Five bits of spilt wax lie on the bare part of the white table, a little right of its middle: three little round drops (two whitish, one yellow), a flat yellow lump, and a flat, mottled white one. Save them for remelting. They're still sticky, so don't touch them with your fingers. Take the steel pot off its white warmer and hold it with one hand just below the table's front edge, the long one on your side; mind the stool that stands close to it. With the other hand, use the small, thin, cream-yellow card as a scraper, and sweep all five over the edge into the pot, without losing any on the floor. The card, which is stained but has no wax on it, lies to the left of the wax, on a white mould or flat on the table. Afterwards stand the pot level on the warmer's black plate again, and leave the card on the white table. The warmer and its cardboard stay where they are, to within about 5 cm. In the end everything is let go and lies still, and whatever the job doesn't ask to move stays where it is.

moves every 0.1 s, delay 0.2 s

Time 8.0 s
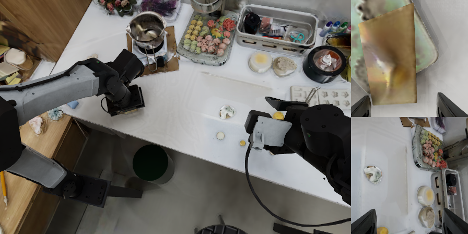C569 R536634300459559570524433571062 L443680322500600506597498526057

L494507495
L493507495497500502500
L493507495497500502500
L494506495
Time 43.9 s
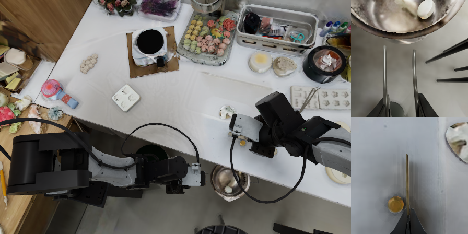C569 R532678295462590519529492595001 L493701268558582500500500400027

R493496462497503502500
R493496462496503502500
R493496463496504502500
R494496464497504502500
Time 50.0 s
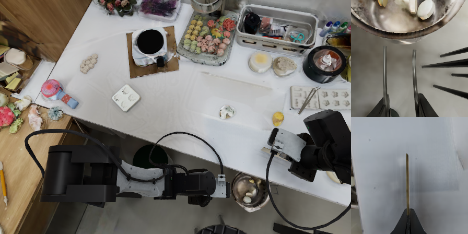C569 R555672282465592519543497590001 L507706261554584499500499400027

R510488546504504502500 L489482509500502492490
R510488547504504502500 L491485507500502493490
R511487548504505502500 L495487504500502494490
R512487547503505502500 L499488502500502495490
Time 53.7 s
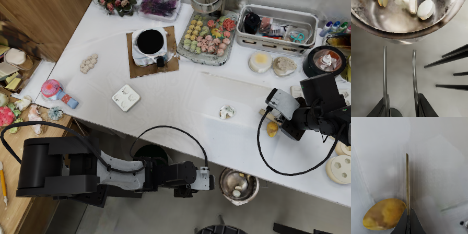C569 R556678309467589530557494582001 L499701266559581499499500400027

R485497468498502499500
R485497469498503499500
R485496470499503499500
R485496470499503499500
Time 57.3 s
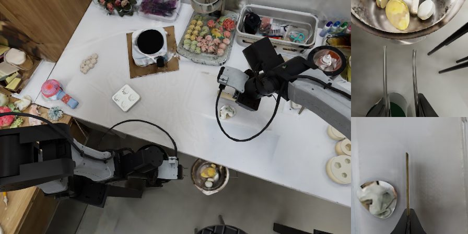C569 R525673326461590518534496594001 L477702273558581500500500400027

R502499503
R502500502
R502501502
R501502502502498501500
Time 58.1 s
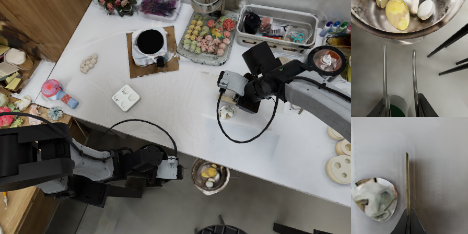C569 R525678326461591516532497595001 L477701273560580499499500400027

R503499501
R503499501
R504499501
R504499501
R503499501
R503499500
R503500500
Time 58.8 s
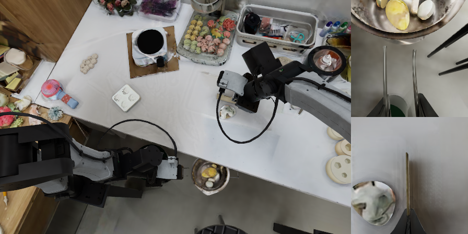C569 R525678326460590517532496595001 L477701273560580499499500400027

R500497493
R497495486
R494496477
R491495469
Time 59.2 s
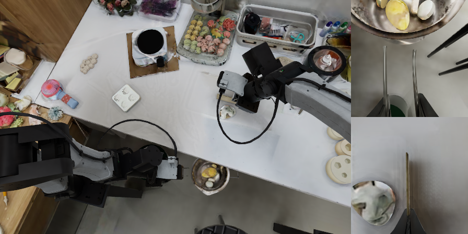C569 R525678326460590518531495595001 L477701273560580499499500400027

R487495463
R486495462
R486495464497502501500
R486496465497502501500
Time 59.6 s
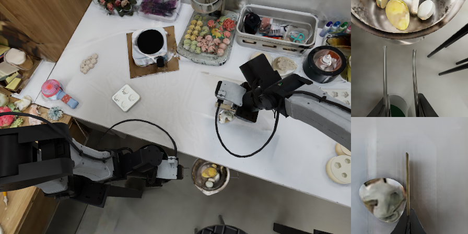C569 R523678318461590519529493595001 L477701273560580499499500400027

R486495466498503501500
R486495465498503501500
R485495464498503501500
R485495466498503502500
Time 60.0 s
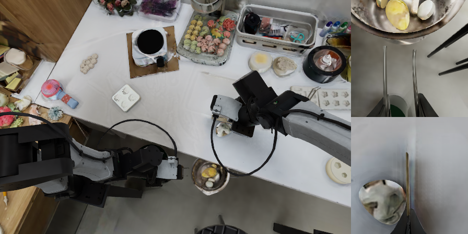C569 R520678307461590518528493596001 L477701273560580499499500400027

R486495466498503502500
R486495466498503502500
R486495466498503502500
R486495466498503502500
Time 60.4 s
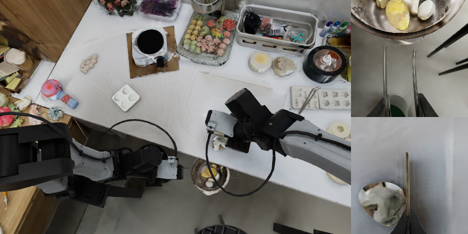C569 R516678297461590518528493596001 L477701273560580499499500400027

R486495466498504501500
R486495466497504501500
R487495466497504502500
R488495467498504502500
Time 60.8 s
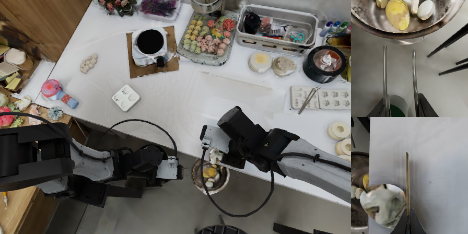C569 R513678286461590518528492596001 L477701273560580499499500400027

R492483476498504502500
R495472486498504502500
R508469504504504500500
R516465519511504500500
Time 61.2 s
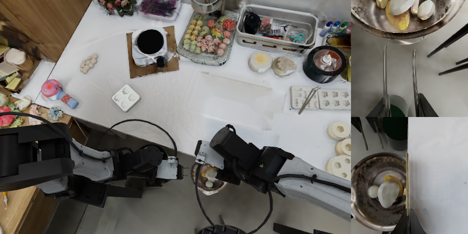C569 R510678277462591517527494596001 L477701273560580499499500400027

R523470530518502500500
R531479535521502498500
R528488532519501497500
R524488534520500498500
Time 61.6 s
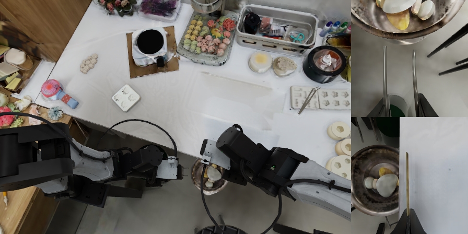C569 R516673279465591524529486595001 L477701273560580499499500400027

R521484539523499500500
R518481537522500501500
R517480538523500501500
R512479536522499502500
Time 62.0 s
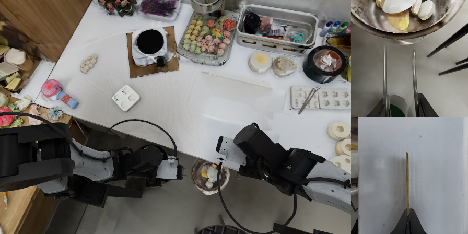C569 R526676285472590534527473593001 L477701273560580499499500400027

R512480534521499502500
R506479529517500503500
R501481525514500504500
R498485521512500505500
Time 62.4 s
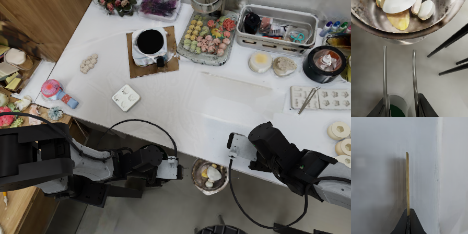C569 R535678292475584548524458587001 L477701273560580499499500400027

R498489519511501505500
R497489517509501504500
R495490515507501504500
R495493514506502504500
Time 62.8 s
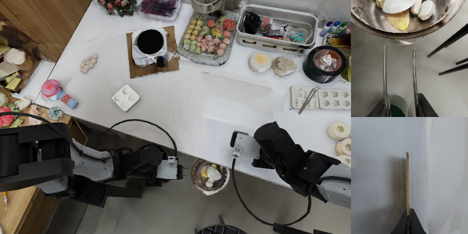C569 R537678295474581553522452585001 L477701273560580499499500400027

R496498512505502504500
R497501511504502503500
R496500510504502503500
R497500509503502503500
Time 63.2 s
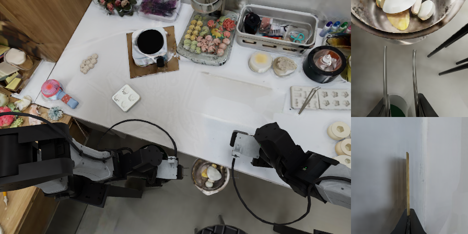C569 R536678296473579555523449583001 L477701273560580499499500400027

R499499507502502502500
R499499505
R500499505
R500499505
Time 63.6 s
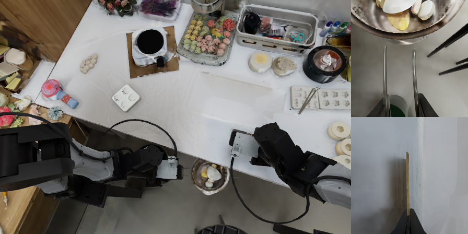C569 R535679298472577557523448582001 L477701273560580499499500400027

R500499505
R500499504
R500499504
R500499503
R500499502
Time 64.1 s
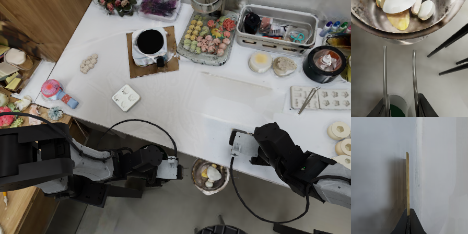C569 R535679298472577558524447582001 L477701273560580499499500400027

hold
hold
hold
hold
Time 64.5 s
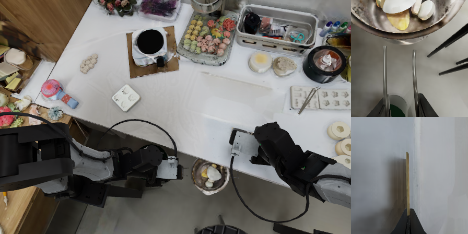C569 R535679299472576558524447581001 L477701273560580499499500400027

R500500500500500500536 L496500496499507500490
R500500500500500500536 L491500491499513500490
R503490493500500500523 L487501486499521500490
R505478486 L485500482499526499490
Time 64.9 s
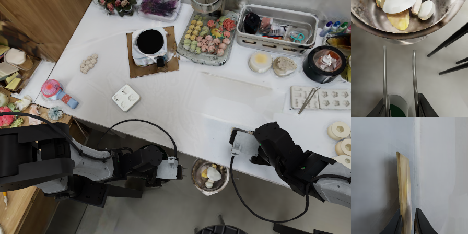C569 R536679299472577558525448581013 L477701273560580499499500400027

R509466482 L490485483499524498490
R513458480503499501500 L493471484499521497490
R523455481 L496451487498515496490
R532455483 L496440490497510498490
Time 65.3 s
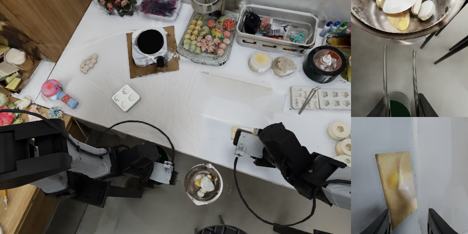C569 R538674296473577558526448581036 L472701270556582488479500402027

R539453484499498498500 L494436492496506501490
R541451487498497497500 L490437492496504504490
R532453488498495498500 L484443494495503507490
R524456489499494498500 L480447496494503508490
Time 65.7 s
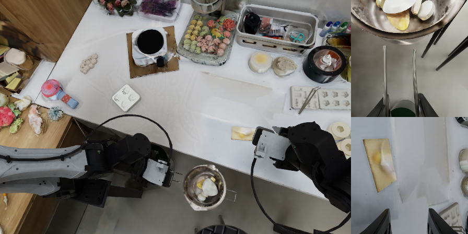C569 R549659293474575560530447579036 L475680269562577485471505404027

R513474489499493498500 L476461501494495508490
R505487489499493498500 L473472505494488506490
R499494491499494499500 L471484511495482505490
R497492495501495500500 L473489520496476503490
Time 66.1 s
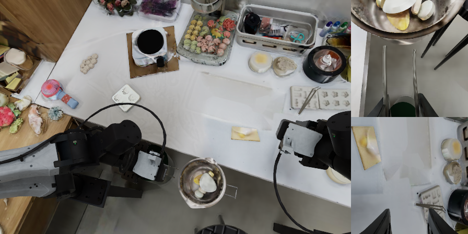C569 R557647293475576560530447579036 L473665271561578486472504404027

R496490498503496501500 L477492526496473502490
R496489500504496501500 L478494528497472501490
R496489500504496502500 L480496528497471502490
R496491501503497502500 L482496528497471501490
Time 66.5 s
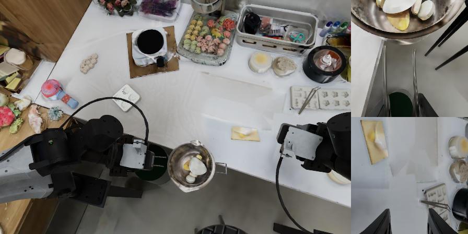C569 R558649290475579557527449582036 L464660277561579498495502400027

R497493501 L486495529498471500490
R498496502 L487494531498471500490
R499498502 L489493533499470499490
L491491534499470499490
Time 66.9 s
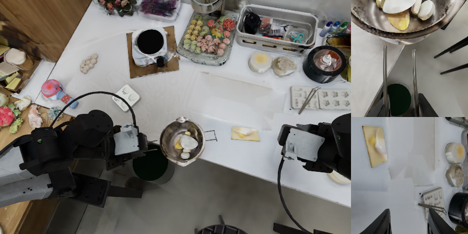C569 R557646290472577558525448582036 L459659285558580514522500402027

L494488536500470498490
L497486538501469498490
L501482541503469496490
L503479544504469495490
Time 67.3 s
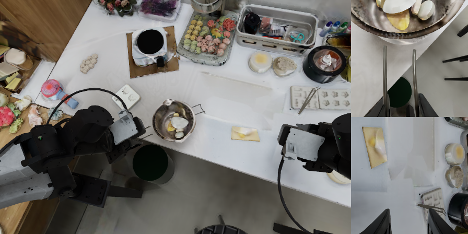C569 R557646290472577558525448582036 L455660293550582527548499412027

L505478547505468495490
L506477549505468495490
L508477551506468494490
L507477552506468494490
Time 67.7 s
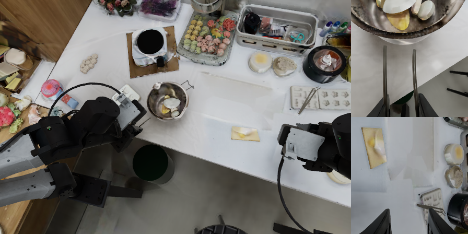C569 R557646290472576558525447581036 L455659302539584538570500428027

L507477553506467495490
L507477554506467496490
L507478556507467496490
L504480556507467497490
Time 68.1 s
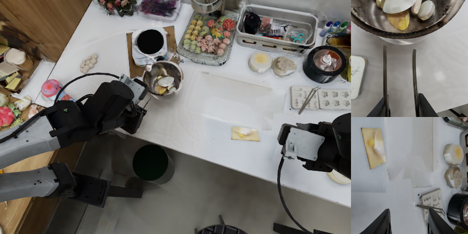C569 R557646291472576558525447581036 L457657315527584548587501450027

L502482556506468498490
L501483555506468499490
L497485541505475500490
L495486539505476501490
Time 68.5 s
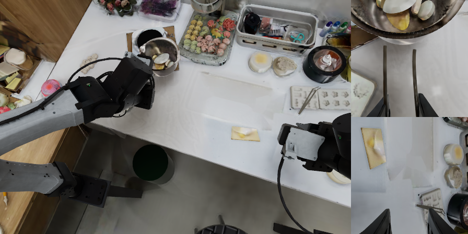C569 R557646291472576558525447581036 L461655331514582555597500476027

L493487540504475502490
L494487539504477502490
L492491537504478503490
L490493531503479504490
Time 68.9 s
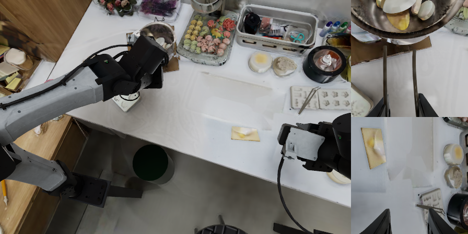C569 R557646291472576558525447581036 L464653341505582557600498494027

L491494529503480504490
L489494522503484504490
L485499514503488505490
L484502510503492505490
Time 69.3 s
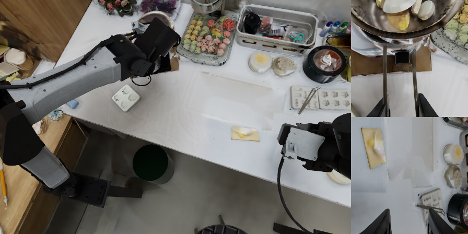C569 R557646291472576558525447581036 L467653351496582558599497511027

L485503510503494505490
L486502509504495505490
L487503508504495504490
L488506507504495505490
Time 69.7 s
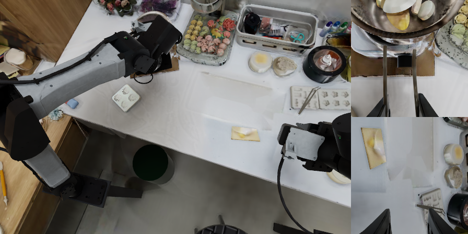C569 R557646291472576558525447581036 L466654353492582557599498517027

L488507507503495505490
L488507507504495505490
L488507506503496505490
L487506505503496505490
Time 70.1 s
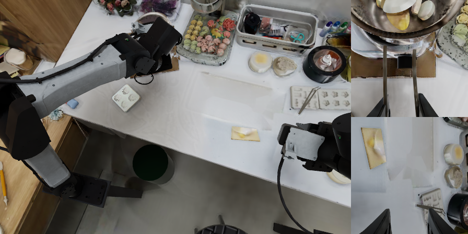C569 R557646291472576558525447581036 L466656354492582557598497517027

L488505504501496505490
L488504503501496505490
L488504502501496505490
L488504502501496505490
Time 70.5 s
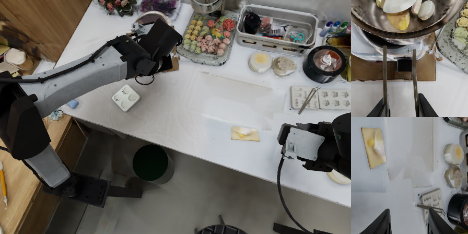C569 R557646291472576558525447581036 L466657355492580559598497518027

L487504502501496505490
L488504502500497505490
L490503501500497504490
L493502500500498503490
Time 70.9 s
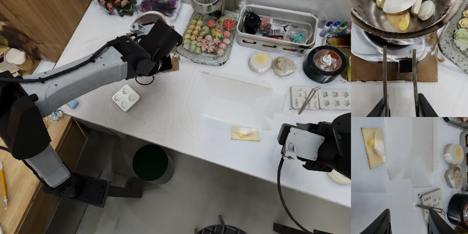C569 R557646291472576558525447581036 L465657355490580559598498519027

L496502499
L498501499
hold
hold
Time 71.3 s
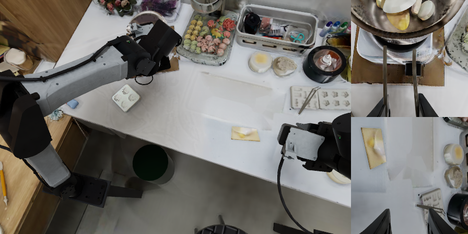C569 R557646291472576558525447581036 L463658355487579559598500521027

hold
R500500500500500500540 L500500499500500500534
R501500500500500500540 L500500500500500500534
R501500500500500500540 L502491493500500500528
R500500499500500500523 L504482484
